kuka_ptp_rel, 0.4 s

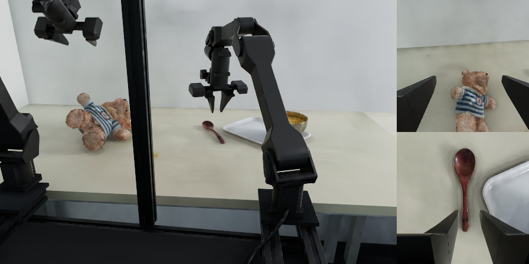R joints 22 137 125 -70 -1 -4, 457 -103 95, 12 7 -99, 44 -90 -1, 27. L joints 2 71 75 -44 1 1, 358 305 314, 77 2 -64, 1 -100 -1, 86. Camera -567 -215 418, 92 16 -37, 17 -99 0

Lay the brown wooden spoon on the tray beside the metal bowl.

R: PTP_REL {A1 0.76, A2 1.52, A3 2.31, A4 -0.91, A5 0.68, A6 -0.34}
R: GRIP(26.7)
